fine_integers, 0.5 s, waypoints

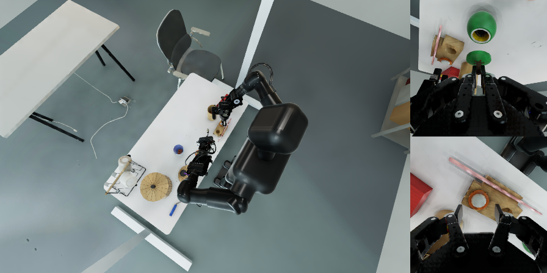R 292 -237 83, 0 0 -100, -54 84 0, 57. L 321 -40 125, 28 -59 -76, 84 53 -10, 10. Camera 147 261 1297, 16 -25 -95, -85 -53 0
29191,-23662,8275,-8880,30114,35,5728,32092,-4034,12461,11661,22249,-5607,1027

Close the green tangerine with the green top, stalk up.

29197,-23654,8282,-8870,30110,39,5762,31796,-4252,11644,12455,21610,-4570,736
